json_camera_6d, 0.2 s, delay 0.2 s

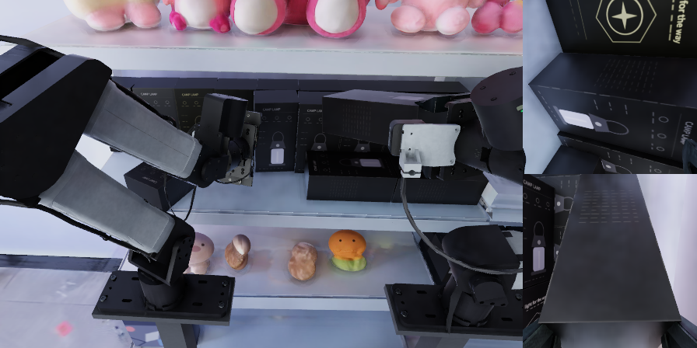R 242 -71 516, -26 -33 91, -7 -93 -36, 65. L -26 -63 719, 25 -21 94, 14 -96 -25, 98. Camera 499, 0 -80 -59
{"right": {"position": [0.242, -0.071, 0.516], "rotation": [-0.963, 0.156, -0.219, -0.069, -0.931, -0.359], "gripper": 0.065}, "left": {"position": [-0.026, -0.063, 0.719], "rotation": [-0.959, -0.192, 0.209, 0.137, -0.958, -0.252], "gripper": 0.098}}

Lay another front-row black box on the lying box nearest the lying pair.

{"right": {"position": [0.242, -0.071, 0.516], "rotation": [-0.963, 0.156, -0.220, -0.070, -0.931, -0.358], "gripper": 0.050}, "left": {"position": [0.010, -0.095, 0.711], "rotation": [-0.985, -0.074, 0.155, 0.010, -0.927, -0.374], "gripper": 0.098}}
